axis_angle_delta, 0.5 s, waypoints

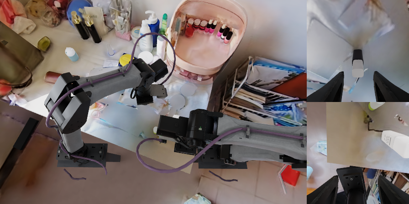R 41 -114 157, 0 0 -100, 99 -16 0, 54. L 234 39 68, -1 2 -100, -99 -17 1, 41. Camera -39 -5 796, 33 0 -94, 1 -100 0

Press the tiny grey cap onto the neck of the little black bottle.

right position: 0.0 0.0 0.0; rotation: 0.42 0.36 0.83 0.1; gripper: 5.5
left position: -0.9 0.8 4.2; rotation: -0.93 -0.36 0.00 1.0; gripper: 4.2
